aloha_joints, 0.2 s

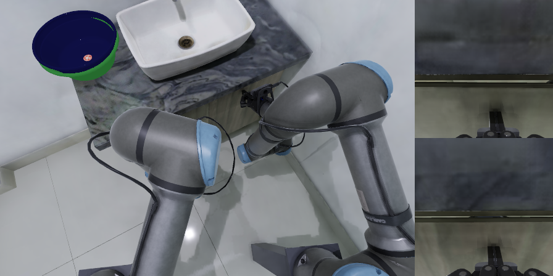R joints -74 -158 -106 53 96 356, 715 -217 -118, 81 32 -50, 38 -93 0, 0. L joints -112 -157 -112 48 128 -28, 589 98 -121, 80 33 -50, 38 -92 0, 0. Camera 155 4 752, 38 -4 -93, -9 -100 0
[-1.960, -2.734, -1.962, 0.835, 2.226, -0.484, 0.00, -1.300, -2.761, -1.852, 0.923, 1.683, 6.217, 0.00]

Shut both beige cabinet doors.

[-1.976, -2.732, -1.979, 0.843, 2.238, -0.497, 0.46, -1.302, -2.760, -1.881, 0.947, 1.685, 6.217, 0.46]
